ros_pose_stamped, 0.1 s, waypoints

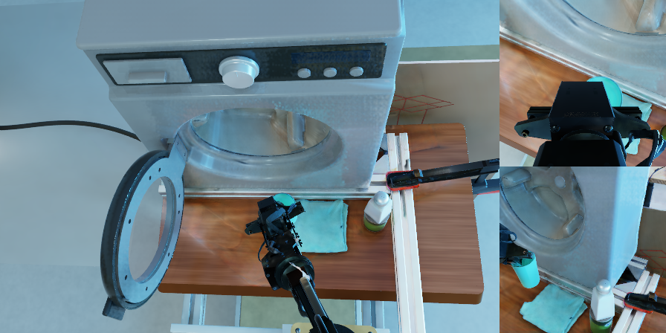R 232 104 129, 58 22 -78, 41 -91 5, 10. Camera -35 10 952, 39 15 -91, 6 -99 -14
pose: {position: {x: 0.2318, y: 0.1039, z: 0.1288}, orientation: {x: -0.921, y: -0.207, z: -0.326, w: 0.045}}
gripper: {position: 0.0097}

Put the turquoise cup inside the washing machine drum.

pose: {position: {x: 0.2805, y: 0.1270, z: 0.1888}, orientation: {x: -0.917, y: -0.208, z: -0.337, w: 0.039}}
gripper: {position: 0.0032}
